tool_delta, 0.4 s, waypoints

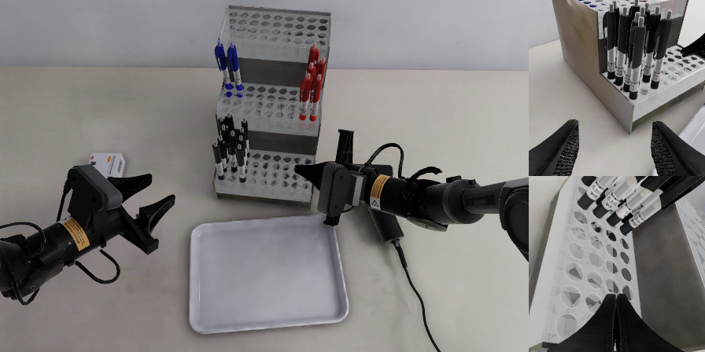R 60 643 408, -78 38 49, 14 -65 74, 0. L -184 588 334, 63 35 69, 73 1 -68, 50. Camera 718, -1 85 52, 100 2 0

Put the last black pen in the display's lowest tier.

R518518474502499500520 L502497476499500500510
